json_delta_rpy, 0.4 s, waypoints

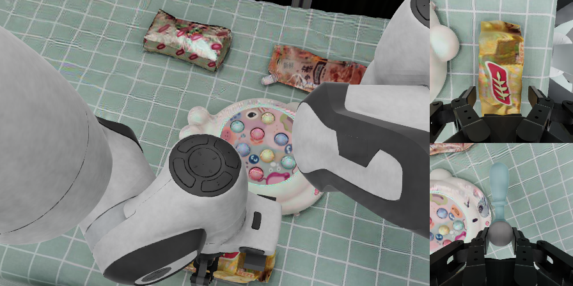R 438 -136 147, -1 0 -100, -39 -92 0, 30. L 289 38 39, 0 -1 -100, -100 -6 0, 73. Camera 95 -20 842, 42 11 -90, 26 -97 0

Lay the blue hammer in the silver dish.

{"right": {"position": {"x": 0.7, "y": 0.9, "z": 0.9}, "rotation": {"roll": 0.9, "pitch": -0.5, "yaw": 0.4}, "grip": 0.00}, "left": {"position": {"x": 3.8, "y": 9.3, "z": 63.0}, "rotation": {"roll": 0.1, "pitch": -1.0, "yaw": -2.9}}}
